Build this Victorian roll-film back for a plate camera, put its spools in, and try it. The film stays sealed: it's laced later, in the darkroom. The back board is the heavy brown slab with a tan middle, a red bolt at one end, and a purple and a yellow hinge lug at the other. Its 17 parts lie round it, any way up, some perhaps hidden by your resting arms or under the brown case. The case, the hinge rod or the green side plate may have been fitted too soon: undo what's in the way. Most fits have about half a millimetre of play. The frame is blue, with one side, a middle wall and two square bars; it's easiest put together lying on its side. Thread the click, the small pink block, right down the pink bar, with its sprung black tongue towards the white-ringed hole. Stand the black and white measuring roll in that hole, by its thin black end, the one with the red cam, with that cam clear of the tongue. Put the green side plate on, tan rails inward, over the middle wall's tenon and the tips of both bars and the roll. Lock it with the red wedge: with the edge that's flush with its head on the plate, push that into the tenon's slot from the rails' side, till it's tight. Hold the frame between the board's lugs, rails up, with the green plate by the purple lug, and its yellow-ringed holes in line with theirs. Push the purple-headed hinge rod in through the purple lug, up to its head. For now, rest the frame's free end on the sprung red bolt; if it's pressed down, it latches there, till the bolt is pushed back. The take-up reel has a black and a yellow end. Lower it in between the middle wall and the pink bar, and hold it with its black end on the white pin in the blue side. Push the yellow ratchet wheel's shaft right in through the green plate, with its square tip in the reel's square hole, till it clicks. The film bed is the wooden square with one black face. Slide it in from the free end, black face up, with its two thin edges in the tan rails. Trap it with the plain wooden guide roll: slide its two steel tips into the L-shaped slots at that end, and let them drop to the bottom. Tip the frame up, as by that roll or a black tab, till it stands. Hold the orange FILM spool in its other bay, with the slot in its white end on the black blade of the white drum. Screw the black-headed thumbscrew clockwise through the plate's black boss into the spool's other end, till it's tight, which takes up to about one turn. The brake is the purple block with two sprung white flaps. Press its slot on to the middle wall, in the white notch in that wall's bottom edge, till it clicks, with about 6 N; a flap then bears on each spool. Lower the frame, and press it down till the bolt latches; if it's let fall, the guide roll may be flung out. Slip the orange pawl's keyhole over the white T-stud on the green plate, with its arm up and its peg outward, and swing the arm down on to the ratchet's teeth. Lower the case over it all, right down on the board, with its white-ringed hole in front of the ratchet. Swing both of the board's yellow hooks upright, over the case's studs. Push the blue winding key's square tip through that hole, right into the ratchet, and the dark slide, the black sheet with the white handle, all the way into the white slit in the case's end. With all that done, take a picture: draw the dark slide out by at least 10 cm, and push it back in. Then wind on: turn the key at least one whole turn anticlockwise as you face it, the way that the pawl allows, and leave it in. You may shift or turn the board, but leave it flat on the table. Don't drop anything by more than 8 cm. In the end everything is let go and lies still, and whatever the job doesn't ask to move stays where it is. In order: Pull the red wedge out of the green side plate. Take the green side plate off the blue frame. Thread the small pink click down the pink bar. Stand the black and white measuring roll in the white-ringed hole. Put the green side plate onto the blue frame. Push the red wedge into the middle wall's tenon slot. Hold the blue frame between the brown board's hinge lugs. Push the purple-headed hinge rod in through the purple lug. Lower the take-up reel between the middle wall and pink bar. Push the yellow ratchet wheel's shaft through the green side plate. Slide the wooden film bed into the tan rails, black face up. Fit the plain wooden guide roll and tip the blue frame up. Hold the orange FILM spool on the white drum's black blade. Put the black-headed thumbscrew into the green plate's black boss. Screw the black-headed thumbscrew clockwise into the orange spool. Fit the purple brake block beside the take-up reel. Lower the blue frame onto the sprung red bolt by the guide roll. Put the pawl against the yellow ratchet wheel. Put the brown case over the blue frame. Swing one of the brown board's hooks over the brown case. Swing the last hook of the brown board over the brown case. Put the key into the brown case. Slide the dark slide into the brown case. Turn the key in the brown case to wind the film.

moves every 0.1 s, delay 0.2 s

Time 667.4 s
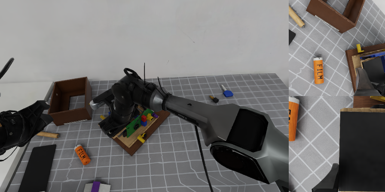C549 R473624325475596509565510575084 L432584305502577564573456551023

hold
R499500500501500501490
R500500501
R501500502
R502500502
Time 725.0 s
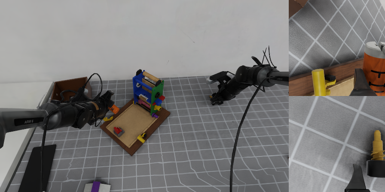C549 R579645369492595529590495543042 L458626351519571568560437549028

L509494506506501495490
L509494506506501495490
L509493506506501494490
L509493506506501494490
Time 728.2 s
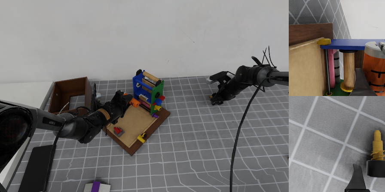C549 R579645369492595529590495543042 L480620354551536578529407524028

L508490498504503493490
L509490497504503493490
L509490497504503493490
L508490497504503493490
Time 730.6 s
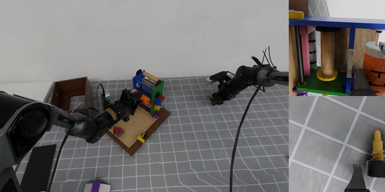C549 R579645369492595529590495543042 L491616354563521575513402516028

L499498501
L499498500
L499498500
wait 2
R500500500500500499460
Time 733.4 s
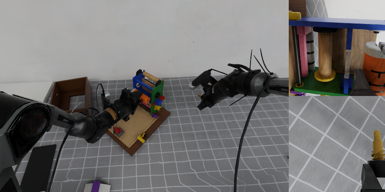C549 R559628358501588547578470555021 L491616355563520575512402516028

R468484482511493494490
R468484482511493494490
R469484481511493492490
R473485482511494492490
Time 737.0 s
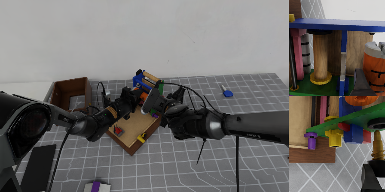C549 R519614347501564577548433556021 L491614356563518575512402514028

L508506508497499501490
L507506507497499501490
L507506507
L507506508
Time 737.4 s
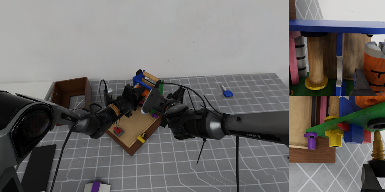C549 R519614347501564577548433556021 L493614358563518575512402513028

L507506508
L507505508
L508505508
L507506507
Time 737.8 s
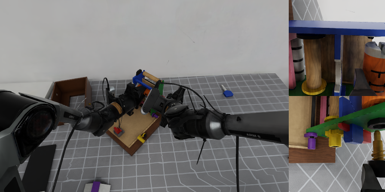C549 R519614347501564577548433556021 L495614360563519576513402514028

L506506506
L505506506
L505506506
L506506505
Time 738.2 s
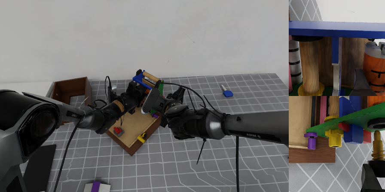C549 R519614347501564577548433556021 L496614361563519576513402514028

L505505504
L504504503
L504504503
L504504503
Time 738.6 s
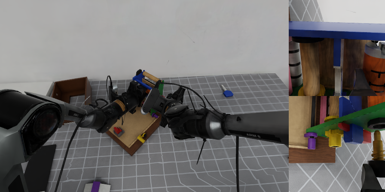C549 R519614347501564577548433556021 L497614362563520576513402514028

L503503503
L502503502
L501502501
hold
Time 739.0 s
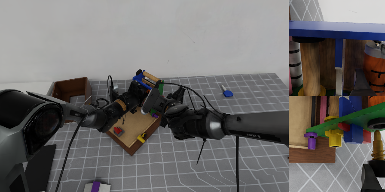C549 R519614347501564577548433556021 L497615363562520575513402515028

hold
hold
L499501500
L498502500
L498501500
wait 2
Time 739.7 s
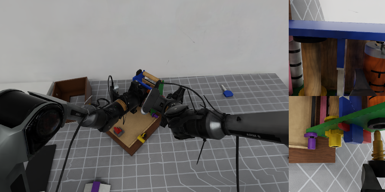C549 R519614347501564577548433556021 L497615363562520575513402516028

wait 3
L499501500
L498501500
L498500501
L497500502
L497500502
L497500503
L497500503
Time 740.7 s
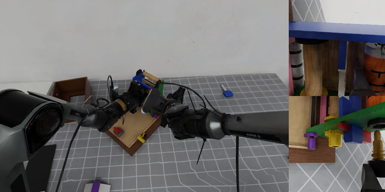C549 R519614347501564577548433556021 L497616363562521575513402516028

L497499503
L497499504
L496499504
L496499505
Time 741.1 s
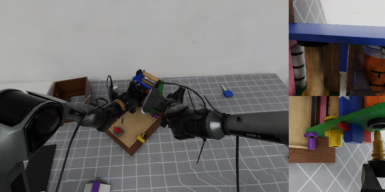C549 R519614347501564577548433556021 L496616363563521575513402516028

L495499505
L496499504
L497499503
L497499503
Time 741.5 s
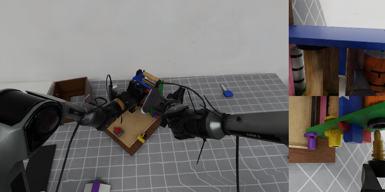C549 R519614347501564577548433556021 L496616364563521575513402516028

L497499503
L496500503
L497499503
L497499503
L497499503
L497500503
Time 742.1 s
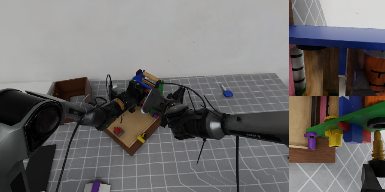C549 R519614347501564577548433556021 L496616364563521575513402516028

L497500502
L497499502
L498500502
L498500502
L498500502
L500500500
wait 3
R500498500
R500496501
R500497501
R500497501
R499496501
R499496501
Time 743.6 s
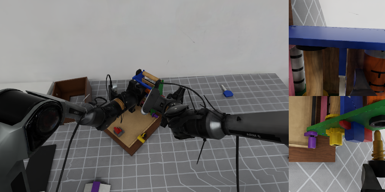C549 R519614346501564577548432556021 L496616364563520575513402516028

R499496501
R499497501
R500498501
hold
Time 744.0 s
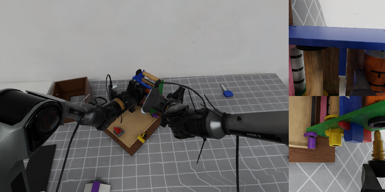C549 R519613347501564577548433556021 L496616364563520575513402516028

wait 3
R498500501501500501490
R497500501
R496500502
R496500503
R496501503
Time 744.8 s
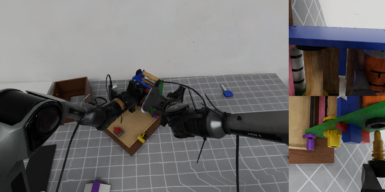C549 R519613347501564577549433555021 L496616364563520575513402516028

R496502502
R496504503
R495504504
R495504504
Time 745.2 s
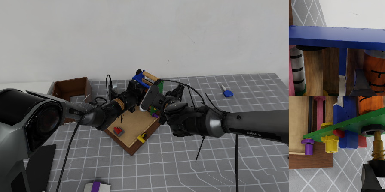C549 R518612348500563577550433555021 L496616364563520575513402516028

R495503504
R496503503
R497504503
R498504503
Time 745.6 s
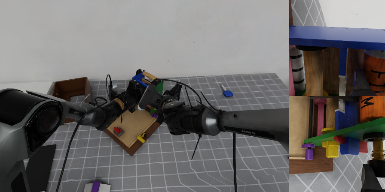C549 R516612349500563577550433555021 L496616364563520575513402516028

R497503503
R496502504
R494502505
R495502505
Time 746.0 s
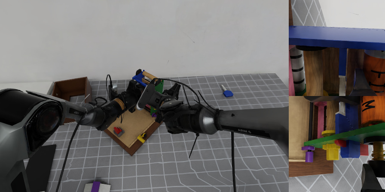C549 R515612350500563577549433555021 L496616364563520575513402516028

R496502504
R497502503
R497502503
R496502504
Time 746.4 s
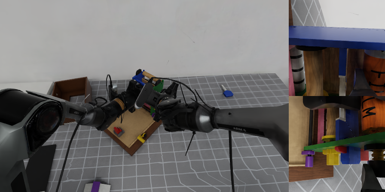C549 R514612351500564577549433555021 L496616364563520575513402516028

R495501504
R494501504
R500500500500500500490
hold
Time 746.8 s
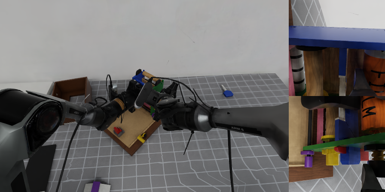C549 R514612351502564577550433555021 L496616364563520575513402516028

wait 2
R498501501494499505490
R496502501488499511490
R495501501483499515490
R496500501482499517490
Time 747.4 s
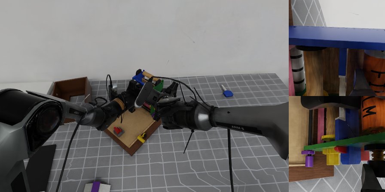C549 R514613351501566575551436557021 L496616364563520575513402516028

R496501502482498517490
R495501502482498517490
R495501502483498517490
R495501502483499518490
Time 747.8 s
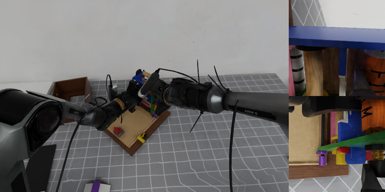C549 R514614351488580559561458568021 L496616364563520575513402516028

R495501502483499518490
R495501502483499518490
R495502501483499517490
R495502501483499517490
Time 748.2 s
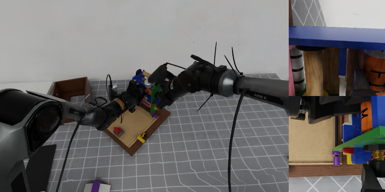C549 R514614351473587542566486574021 L496616364563520575513402516028

R496502501482499517490
R496502501482499517490
R495502501482499517490
R495502501482499517490
